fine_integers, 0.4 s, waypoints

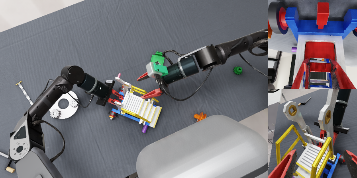R 355 -38 238, 14 89 -44, 93 -26 -24, 65. L 380 58 89, -52 -47 -71, 68 -73 -1, 24. Camera 217 68 923, 21 -10 -97, -44 -90 0
35544,-3752,23826,-18078,-11641,-8921,6518,38017,5756,8903,24949,9817,-10242,2383

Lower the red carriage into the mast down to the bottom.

36295,-4553,23893,-17852,-13145,-8518,6652,38001,5738,8788,24954,9818,-10252,3883
